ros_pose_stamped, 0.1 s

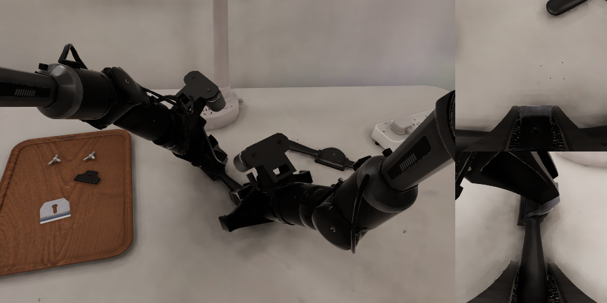R 437 -49 11, 68 50 -54, 59 -81 0, 22. L 511 -3 37, 40 -56 -73, -83 -56 -3, 23. Camera -5 -20 468, 77 -1 -64, -1 -100 0
right_pose: {position: {x: 0.4369, y: -0.0491, z: 0.0112}, orientation: {x: -0.834, y: -0.272, z: -0.455, w: 0.151}}
right_gripper: {position: 0.0216}
left_pose: {position: {x: 0.5109, y: -0.0033, z: 0.0369}, orientation: {x: 0.820, y: -0.438, z: 0.332, w: 0.162}}
left_gripper: {position: 0.0225}

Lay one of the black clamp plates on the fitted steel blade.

right_pose: {position: {x: 0.4366, y: -0.0493, z: 0.0111}, orientation: {x: -0.834, y: -0.272, z: -0.456, w: 0.152}}
right_gripper: {position: 0.0183}
left_pose: {position: {x: 0.5107, y: -0.0025, z: 0.0305}, orientation: {x: 0.822, y: -0.435, z: 0.329, w: 0.165}}
left_gripper: {position: 0.0197}
